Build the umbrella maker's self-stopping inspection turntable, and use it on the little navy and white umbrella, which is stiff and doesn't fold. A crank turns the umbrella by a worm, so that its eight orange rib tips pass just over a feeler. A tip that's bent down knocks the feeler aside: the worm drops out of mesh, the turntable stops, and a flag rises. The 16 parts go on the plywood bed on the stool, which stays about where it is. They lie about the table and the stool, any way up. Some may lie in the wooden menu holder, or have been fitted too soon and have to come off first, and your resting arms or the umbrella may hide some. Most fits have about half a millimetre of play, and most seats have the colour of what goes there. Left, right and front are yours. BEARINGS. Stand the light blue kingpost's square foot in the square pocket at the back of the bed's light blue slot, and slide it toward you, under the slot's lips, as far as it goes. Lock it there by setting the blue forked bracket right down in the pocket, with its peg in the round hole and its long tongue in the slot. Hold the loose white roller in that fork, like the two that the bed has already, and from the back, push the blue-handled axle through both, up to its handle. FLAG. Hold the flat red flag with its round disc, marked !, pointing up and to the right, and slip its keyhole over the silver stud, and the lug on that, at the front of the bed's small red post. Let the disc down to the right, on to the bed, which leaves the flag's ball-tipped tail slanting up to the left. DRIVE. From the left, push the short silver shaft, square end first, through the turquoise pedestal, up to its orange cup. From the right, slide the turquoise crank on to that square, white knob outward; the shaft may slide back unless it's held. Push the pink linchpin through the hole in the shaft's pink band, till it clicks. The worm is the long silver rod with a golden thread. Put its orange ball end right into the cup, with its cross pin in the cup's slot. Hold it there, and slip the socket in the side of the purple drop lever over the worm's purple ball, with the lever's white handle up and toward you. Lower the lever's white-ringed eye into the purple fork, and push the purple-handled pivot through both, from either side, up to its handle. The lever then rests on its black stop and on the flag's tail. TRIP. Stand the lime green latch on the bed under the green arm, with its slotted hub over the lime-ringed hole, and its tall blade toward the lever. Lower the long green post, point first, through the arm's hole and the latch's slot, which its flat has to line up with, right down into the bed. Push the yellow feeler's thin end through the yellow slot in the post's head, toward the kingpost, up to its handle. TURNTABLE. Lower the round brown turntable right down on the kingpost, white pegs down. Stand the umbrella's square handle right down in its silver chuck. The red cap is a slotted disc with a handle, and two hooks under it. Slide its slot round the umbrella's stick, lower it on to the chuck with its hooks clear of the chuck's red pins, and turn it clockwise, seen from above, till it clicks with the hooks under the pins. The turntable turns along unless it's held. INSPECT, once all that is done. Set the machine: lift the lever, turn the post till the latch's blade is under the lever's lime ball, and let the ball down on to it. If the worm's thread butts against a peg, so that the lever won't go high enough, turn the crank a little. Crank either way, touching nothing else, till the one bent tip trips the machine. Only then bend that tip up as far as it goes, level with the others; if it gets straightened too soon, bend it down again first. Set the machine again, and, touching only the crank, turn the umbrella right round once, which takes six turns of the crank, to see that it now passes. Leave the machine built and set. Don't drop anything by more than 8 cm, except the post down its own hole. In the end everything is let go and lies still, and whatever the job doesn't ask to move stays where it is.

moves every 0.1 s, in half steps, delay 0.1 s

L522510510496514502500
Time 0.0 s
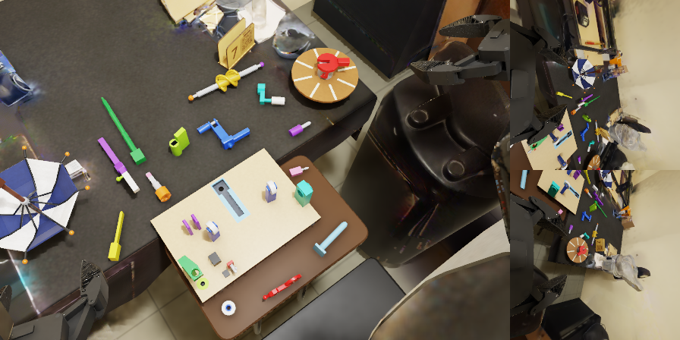C565 R568647374439559553564498577092e626638270 L426645277469557576594505535093e503638185

L543518520492528501500
L572532538484550500500
L588536553480564502500
L602546555476570504500
L611550551475572505500
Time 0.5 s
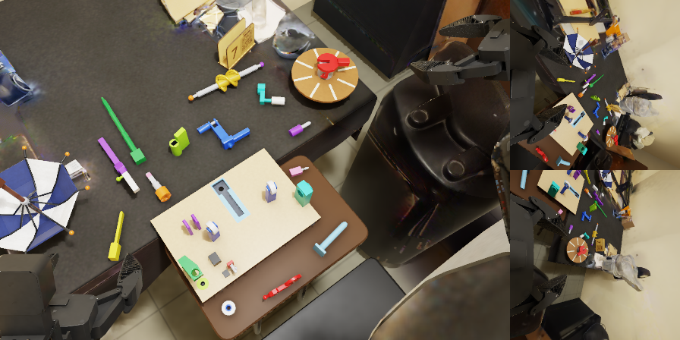C565 R568647374439559553564498577092e626638270 L443651286498565576600508496093e492633178

L616556538478568505460
L618562526479566506460
L620570507479560506460
L619572493480554509460
L617576474480548509474
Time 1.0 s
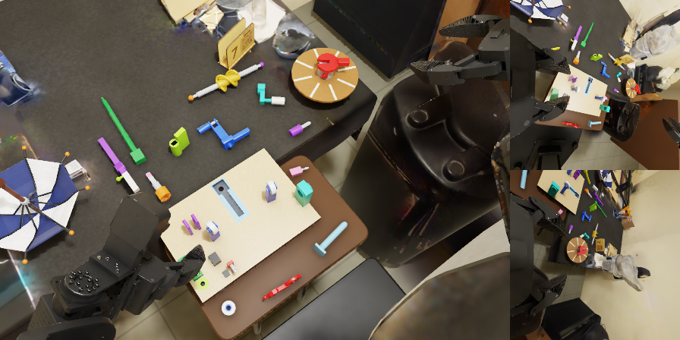C565 R568647374439559553564498577092e626638270 L472666293531578554581508441051e470624179

L612576460480546509484
L601574443480538509494
L591572432481532511500
L575562430484524510500
L560552433485518509500
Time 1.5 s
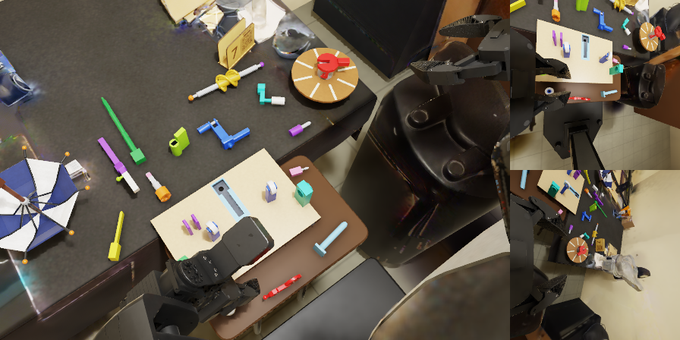C565 R568647374439559553564498577092e626638270 L496684281537589528556503417030e464621182

L537546461491510505500
L524542483495506503500
L507524498
L504508501
hold
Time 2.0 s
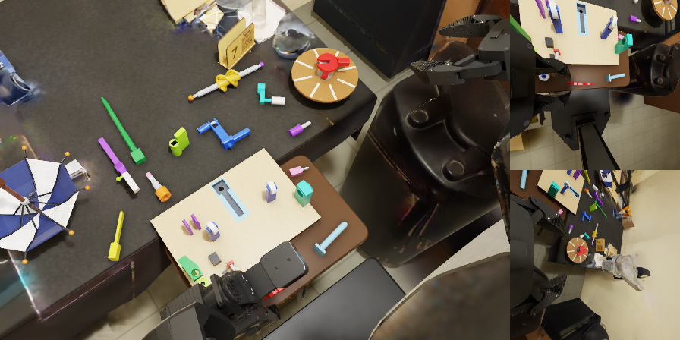C565 R568647374439559553564498577092e626638270 L503693274535591520550500414030e464622182

hold
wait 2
L505518509501498498500
L512538517503496500500
L517544514
L519542508
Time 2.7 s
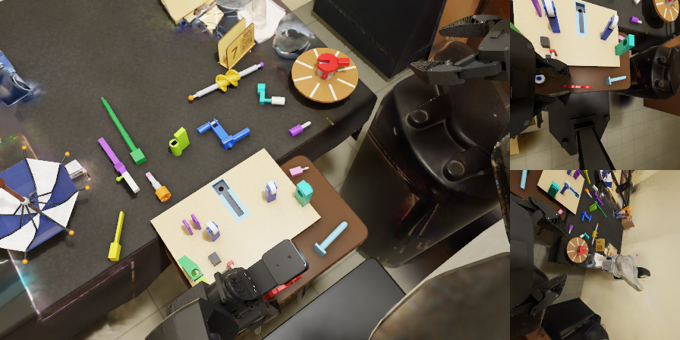C565 R568647374439559553564498577092e626638270 L504697277534591522552501414030e466624183

L511524506500500500469
L503508503500500500469
L499500502500500500479
L500500500500500500493
L500500500500500500493
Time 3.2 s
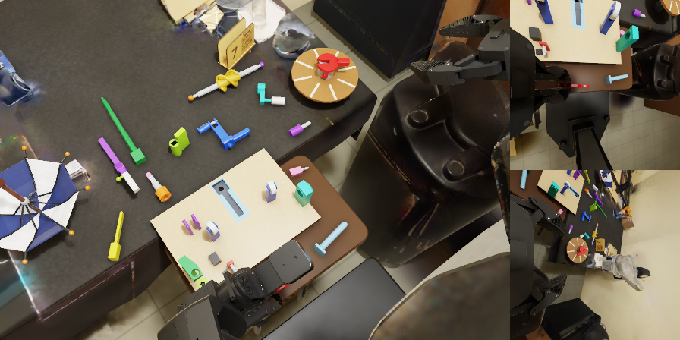C565 R568647374439559553564498577092e626638270 L506702278534591522552501414008e468626184

L500500500500500500493
L500482500
L500466500
L499456502
L497454500
L499472502
L499490502
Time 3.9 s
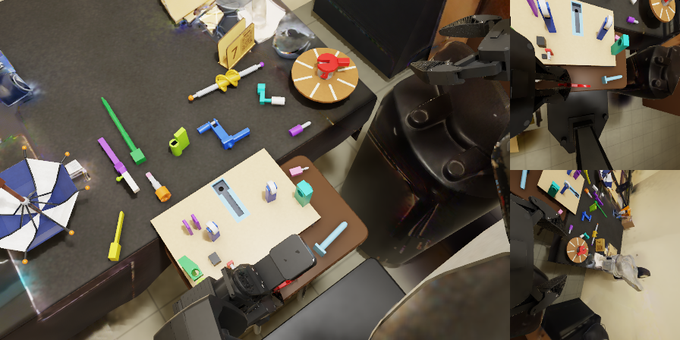C565 R568647374439559553564498577092e626637270 L506693277535591522552501414008e467625184

hold
hold
R480494489498488499500 L495482516502500494493
R459488477497476495500 L489464535506498489493
R431480462495460493500 L476436568513496484493
R409472450495448493500 L473418584516494480493
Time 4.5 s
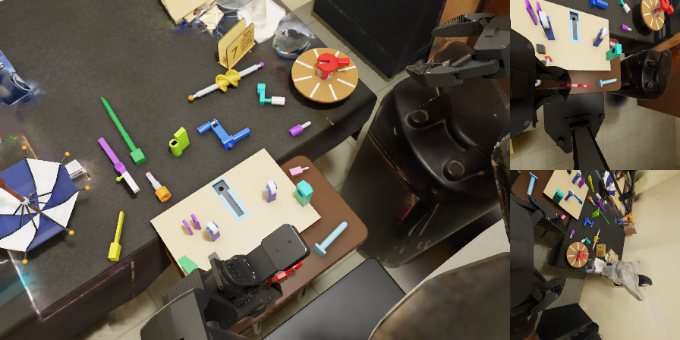C565 R562645370435561544555498584092e629636277 L506688282540588524552500414008e466625186

R399468444497440495500 L462406598520492478493
R393466442497438497500 L465402598519492477493
R393466442496436502460 L462402601519492477493
R393466444497436503460 L467402602520494475493
R395468446497438507460 L466404599519494474493
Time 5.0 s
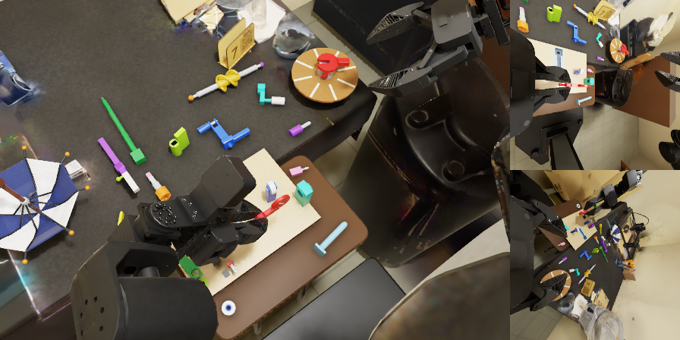C565 R536637355423563501503502600080e633631303 L499665305557573539556501417008e466629198

R394466443497438510460 L468404597517494475493
R398468445497442513473 L472416585515494479493
R401468448497444516483 L476428571514496483493
R414476454496454515493 L483448553511498486493
R426484461496466512500 L487458541507498488493
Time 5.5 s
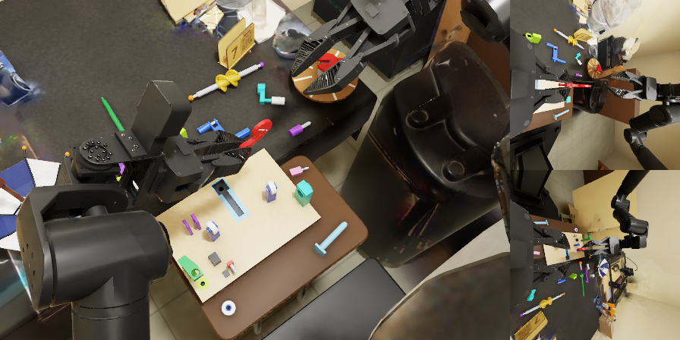C565 R511629340427554459452501588031e619627321 L493645325567555549559500419008e467631214

R447500467497480507500 L494478521502498494493
R462512474497492503500e485496509 L497492507
R480510486e501496506
R495504496
hold
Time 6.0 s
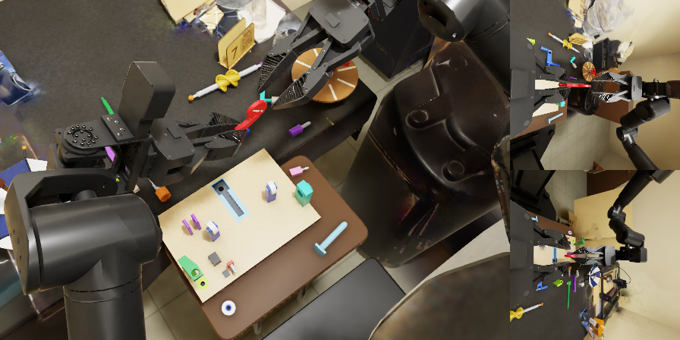C565 R500629334430550449442500581030e611626325 L492641329569551551559500420008e467631218

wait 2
R492514494
R483526486502498501500
R478526480
R478520480
R487510487500500500470
